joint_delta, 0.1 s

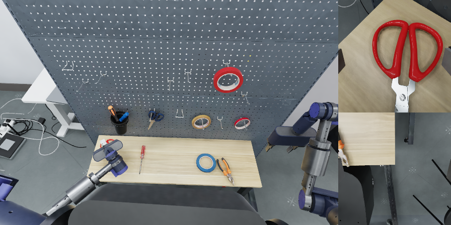R joints 118 -68 -67 -106 13 138 -5, 424 -486 269, 5 -2 -100, 0 -100 1, 90. L joints 81 90 -66 -80 37 81 -84, 505 421 52, 52 43 -74, 63 -77 0, 90. Camera -39 -3 1092, 62 4 -78, 6 -100 -1

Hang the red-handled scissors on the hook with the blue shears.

R503499498502499500501500 L499499501500501500502500
